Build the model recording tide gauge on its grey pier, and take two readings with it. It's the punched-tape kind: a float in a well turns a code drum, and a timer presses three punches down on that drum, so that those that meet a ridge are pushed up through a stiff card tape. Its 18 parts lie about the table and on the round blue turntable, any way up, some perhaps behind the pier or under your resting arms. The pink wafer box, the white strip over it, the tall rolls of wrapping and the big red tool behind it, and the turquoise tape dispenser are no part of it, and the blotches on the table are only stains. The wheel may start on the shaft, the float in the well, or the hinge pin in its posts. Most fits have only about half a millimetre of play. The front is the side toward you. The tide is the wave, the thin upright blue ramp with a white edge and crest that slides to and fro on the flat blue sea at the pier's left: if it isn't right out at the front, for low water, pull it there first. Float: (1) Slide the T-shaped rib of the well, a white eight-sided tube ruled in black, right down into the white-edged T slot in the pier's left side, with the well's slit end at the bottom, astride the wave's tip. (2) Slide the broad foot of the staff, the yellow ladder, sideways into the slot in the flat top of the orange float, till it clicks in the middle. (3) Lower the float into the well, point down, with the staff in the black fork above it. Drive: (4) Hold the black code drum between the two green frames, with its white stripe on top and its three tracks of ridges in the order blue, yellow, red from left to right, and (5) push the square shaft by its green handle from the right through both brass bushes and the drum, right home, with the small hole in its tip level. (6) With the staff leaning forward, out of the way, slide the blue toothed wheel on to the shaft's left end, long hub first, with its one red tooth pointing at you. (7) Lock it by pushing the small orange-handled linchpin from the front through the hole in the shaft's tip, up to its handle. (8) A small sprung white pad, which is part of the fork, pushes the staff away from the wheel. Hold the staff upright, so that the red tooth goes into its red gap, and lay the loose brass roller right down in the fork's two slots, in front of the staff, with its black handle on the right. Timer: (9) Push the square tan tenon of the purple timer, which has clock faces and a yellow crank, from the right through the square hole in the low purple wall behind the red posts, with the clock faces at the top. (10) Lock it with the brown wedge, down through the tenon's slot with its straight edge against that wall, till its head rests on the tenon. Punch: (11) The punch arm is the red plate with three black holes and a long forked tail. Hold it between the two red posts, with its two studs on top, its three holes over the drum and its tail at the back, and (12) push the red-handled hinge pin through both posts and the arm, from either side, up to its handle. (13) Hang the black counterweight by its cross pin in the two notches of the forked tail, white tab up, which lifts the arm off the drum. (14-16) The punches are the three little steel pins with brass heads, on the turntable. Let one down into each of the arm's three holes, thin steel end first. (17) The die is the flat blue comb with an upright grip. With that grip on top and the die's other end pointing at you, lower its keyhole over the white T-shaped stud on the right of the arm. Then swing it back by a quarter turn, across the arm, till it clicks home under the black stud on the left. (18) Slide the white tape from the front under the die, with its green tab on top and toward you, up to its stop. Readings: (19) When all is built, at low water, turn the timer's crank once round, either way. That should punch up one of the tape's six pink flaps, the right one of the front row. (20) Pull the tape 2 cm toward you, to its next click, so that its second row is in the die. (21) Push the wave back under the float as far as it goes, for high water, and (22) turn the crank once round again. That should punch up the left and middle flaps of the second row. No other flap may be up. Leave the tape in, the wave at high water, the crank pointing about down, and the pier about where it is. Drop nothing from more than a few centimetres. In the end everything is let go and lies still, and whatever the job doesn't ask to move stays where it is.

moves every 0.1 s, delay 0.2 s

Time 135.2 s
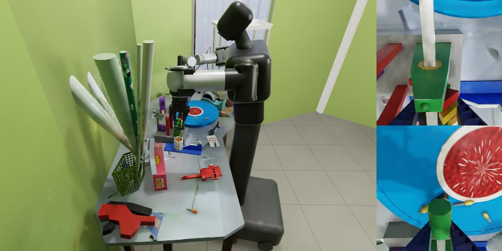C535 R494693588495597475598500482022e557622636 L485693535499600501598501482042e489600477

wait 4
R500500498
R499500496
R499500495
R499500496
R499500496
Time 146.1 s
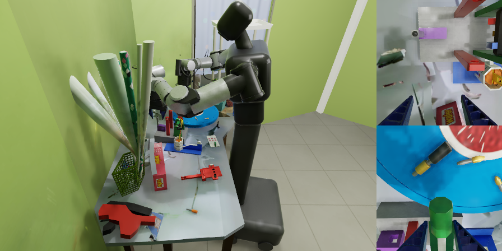C535 R490693570495597475598501482030e548627628 L455677523504598521598500482057e492615461

R503502507
R502501505
R502501504
R502501505
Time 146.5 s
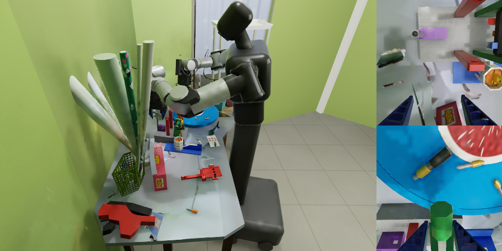C535 R490693572495597475598501482030e549627629 L455677523504598521598500482057e492615461

R502501506
R502501506
R502501505
R502502505
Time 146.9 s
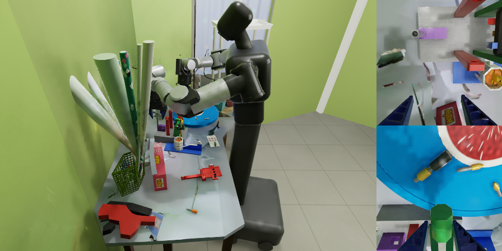C535 R490692573495597475598501482030e549626630 L455677523504598521598500482057e492615461

R502502506
R502501507
R502501507
R502501507
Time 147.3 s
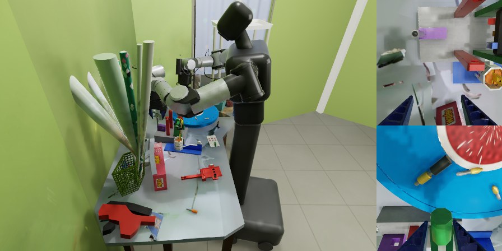C535 R491692575495597474598501483030e550626630 L455677523504598521598500482057e492615461

R502502507
R502502507
R503501506
R502501505
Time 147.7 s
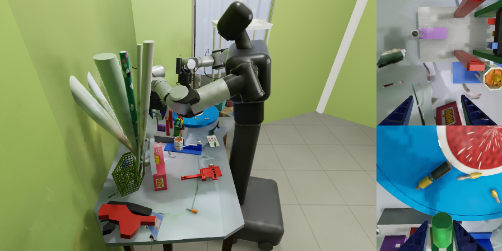C535 R491693576495597475598501483030e551626631 L455677523504598521598500482057e492615461

R502501505
R502501505
R502501506
R502502507
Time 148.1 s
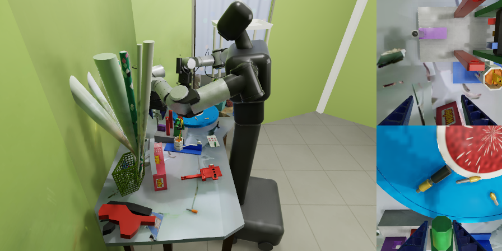C535 R491692578495597475598501482030e552625632 L455677523504598521598500482057e492615461

R502502505
R502501505
R502501506
R502501507
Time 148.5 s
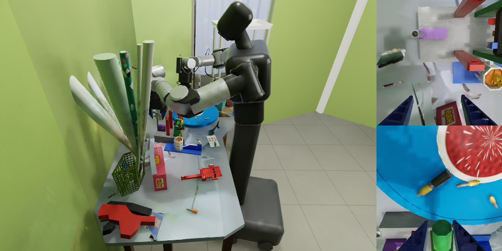C535 R491692579495597474598501482030e553625632 L455677523504598521598500482057e492615461

R503502507
R502502505
R502501503
R501501502
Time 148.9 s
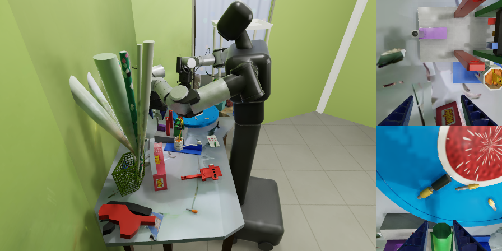C535 R492693581495597475598501482030e553624633 L455677523504598521598500482057e492615461

R501501502500500500470
R501501502500500500470
R502501502500500499484
hold
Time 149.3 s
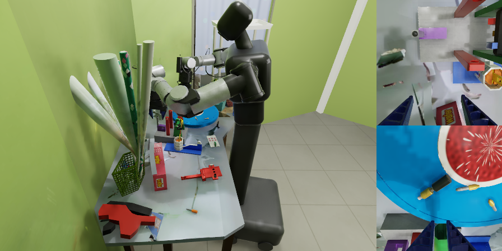C535 R492693581494597474598501482000e553624633 L455677523504598521598500482057e492615461

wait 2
R500500498
R499500496
R499500495
R500500495
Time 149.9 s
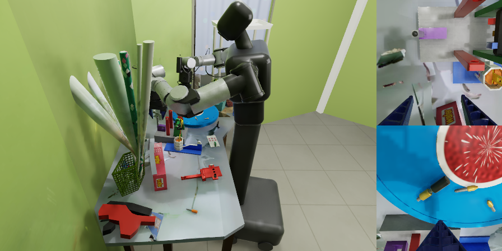C535 R492693581495596474598500482000e553624633 L455677523504598521598500482057e492615461

R500501497
R500500496
R499500495
R499500494
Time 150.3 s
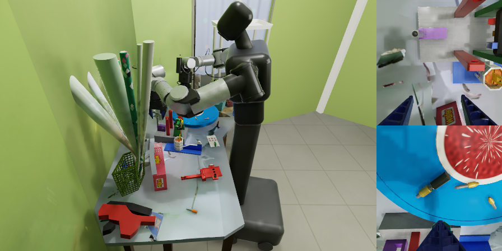C535 R492693579495597474598500482000e552625632 L455677523504598521598500482057e492615461

R500500494
R500500496
R500500496
R500501495
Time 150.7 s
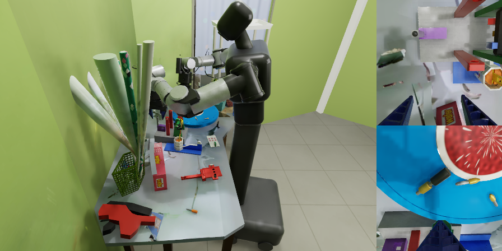C535 R491693578495597474598500482000e552625632 L455677523504598521598500482057e492615461

R500501494
R500500494
R500499496
R500500495
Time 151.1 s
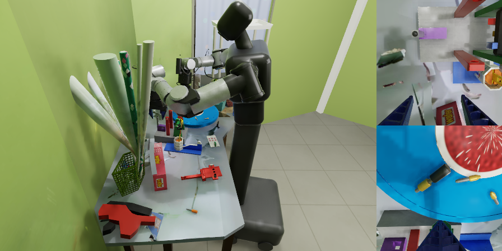C535 R491693576495597474598500482000e551626631 L455677523504598521598500482057e492615461

R499500494
R500500494
R500500495
R500500496
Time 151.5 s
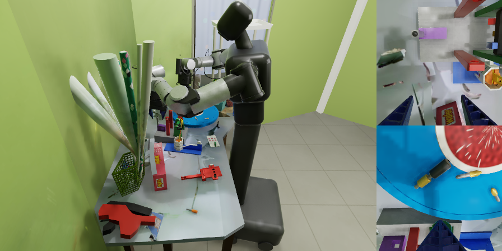C535 R491693575495597474598500482000e550626630 L455677523504598521598500482057e492615461

R500500495
R500500495
R500500494
R499500494
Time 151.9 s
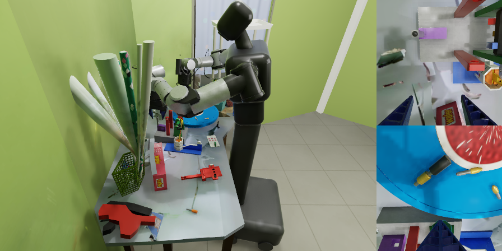C535 R491693573495597474598500482000e549626630 L455677523504598521598500482057e492615461

R500500495
R500500496
R500500495
R499500494
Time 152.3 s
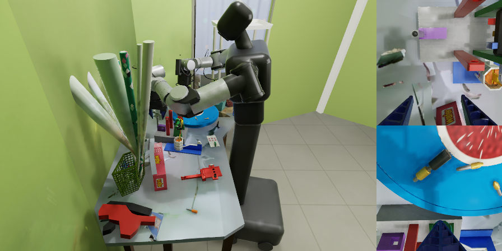C535 R490693572495597474598500482000e548627629 L455677523504598521598500482057e492615461

R499500494
R500500496
R500500496
R500501495
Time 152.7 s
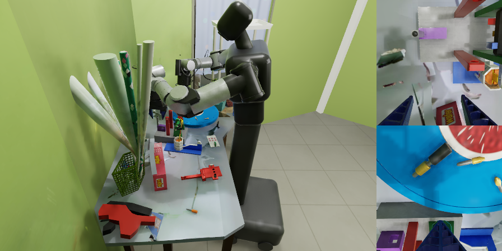C535 R490693570495597474598500482000e548627628 L455677523504598521598500482057e492615461

R500500494
R500500495
R500500496
R500500496
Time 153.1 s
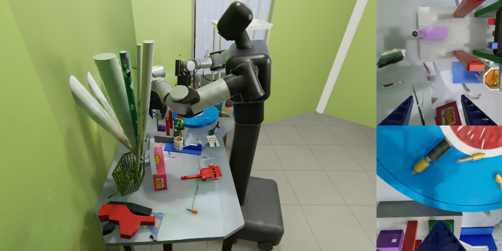C535 R490693569495597474598500482000e547628627 L455677523504598521598500482057e492615461

R499500495
R499500494
R500500494
R500501496
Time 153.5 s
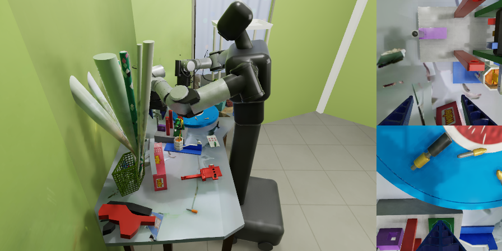C535 R489693567495597474598500482000e546628627 L455677523504598521598500482057e492615461

R500500496
R499500495
R499500495
R500501495
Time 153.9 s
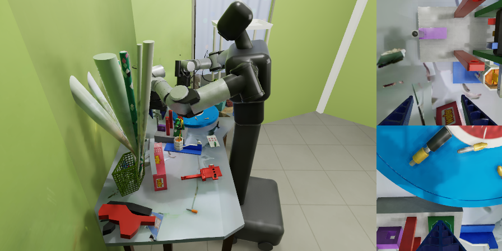C535 R489693565495597474598500482000e545628626 L455677523504598521598500482057e492615461

R500501497
R500500496
R499500495
R499500495
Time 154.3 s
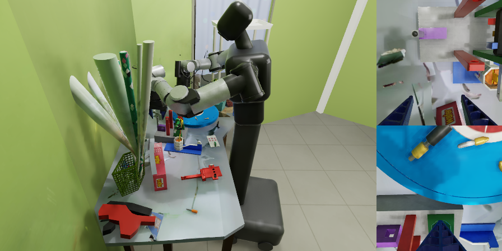C535 R489693564495597474598500482000e545629625 L455677523504598521598500482057e492615461

R499501495
R500501497
R500500497
R500500496
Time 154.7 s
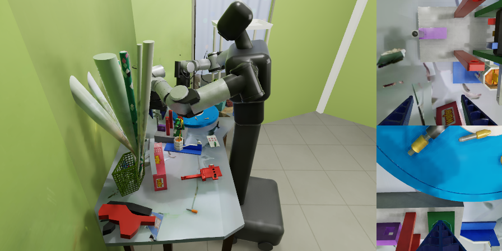C535 R489693562495597474598500482000e544629624 L455677523504598521598500482057e492615461

R499500494
R499501494
R500501497
R500501497
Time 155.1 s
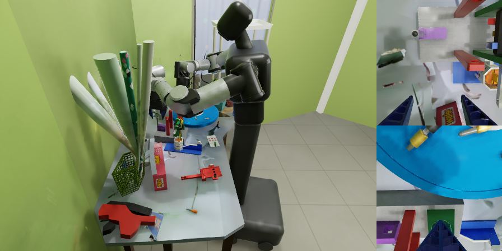C535 R488693561495597474598500482000e543629623 L455677523504598521598500482057e492615461

R500500496
R499500495
R499500495
R500500496
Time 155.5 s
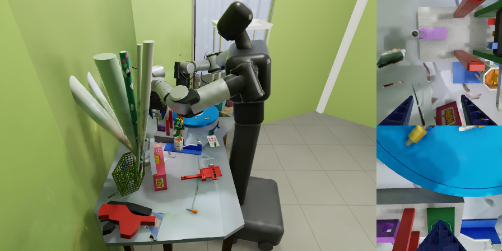C535 R488693559495597474598500482000e542629622 L455677523504598521598500482057e492615461

R500501496
R500501496
R500500497
R499500497
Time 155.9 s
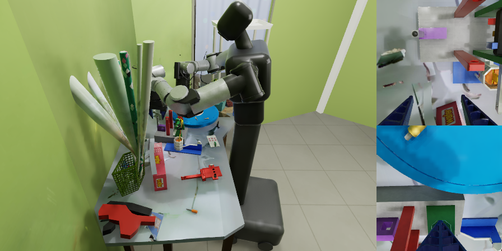C535 R488693558495597474598500482000e541630622 L455677523504598521598500482057e492615461

R499500497
hold
hold
hold
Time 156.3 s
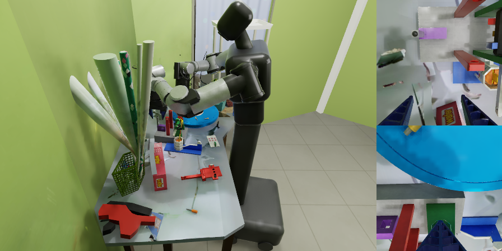C535 R488693557495597474598500482000e541630621 L455677523504598521598500482057e492615461

hold
hold
hold
R500500499
R500500498
R500500498
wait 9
L482508483496493504500e500498494
L444523440488478514500e501493481
L419527401483469522500e503489471
L437518410485476519500e503491475
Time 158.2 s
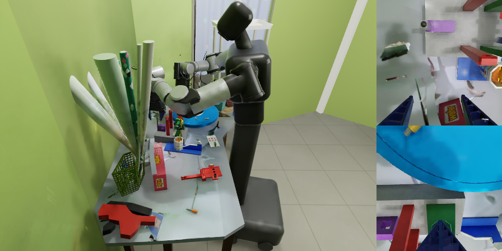C535 R488693557495597475598500482000e541630621 L444681513491599513600509497057e493614458

L475508458493490508500e502496490
L496502493
hold
hold
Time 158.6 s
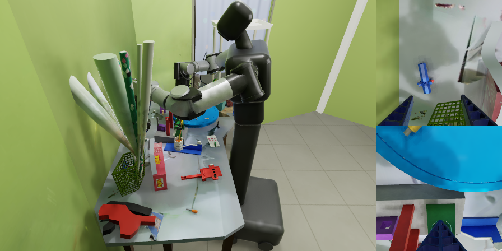C535 R488693557495597475598500482000e541630621 L428686490474597497595526515057e493612451

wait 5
L493515485496497503500e501505501
L479545452488491510500e505516501
L476565428481491515500e508525501
L487554438484496511500e508522500
L498524473493499504500e504510500
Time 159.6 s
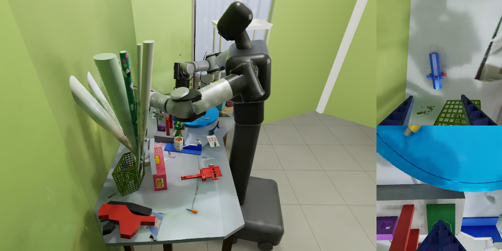C535 R488693557495597475598500482000e541630621 L419703471460589478588544518057e495616451

L500505495
L500500502
hold
hold
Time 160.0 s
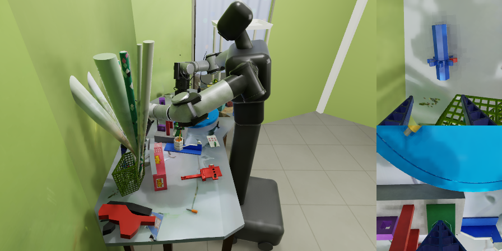C535 R488693557495597475598500482000e541630621 L419706467458587474587547517057e496620451

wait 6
L499505499501499500481
L497510497502498501481
L497514495503497501489
L498515494503496501500
L499509496
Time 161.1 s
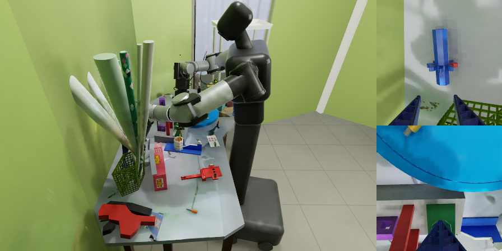C535 R488693557495597475598500482000e541630621 L418710466457587476586547521039e496621453

L499509495
L497512496501499500500
L498513495
L497512495
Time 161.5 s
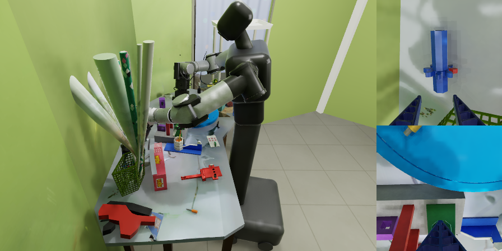C535 R488693557495597475598500482000e541630621 L417714465457587476585548523039e497624455

L497512496
L498510496
L498507496
L499504497
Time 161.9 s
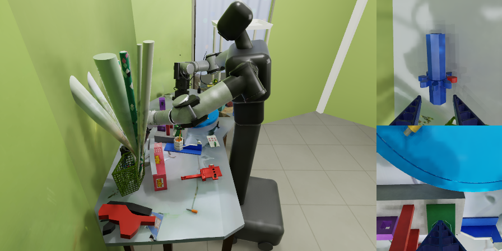C535 R488693557495597475598500482000e541630621 L416718464458587476585547523039e497625458

hold
L500500500501499500461
L500500500501499500461
L500500500501499500476
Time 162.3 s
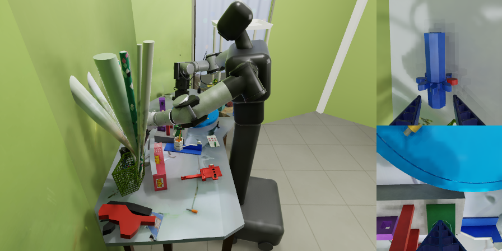C535 R488693557495597475598500482000e541630621 L415719464458588476585547523024e497626459

L500500499500500500482
L500500499500500500482
L500500499500500500482
L502493501
L505485503
L506477508
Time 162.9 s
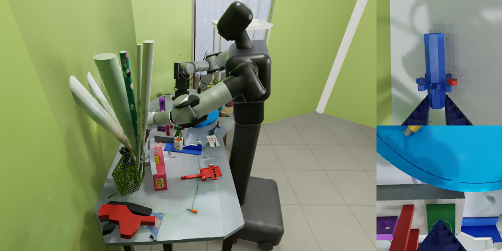C535 R488693557495597475598500482000e541630621 L416717464458588477585547525019e497624457

L506473512
L505466516
L506462518
L505465519
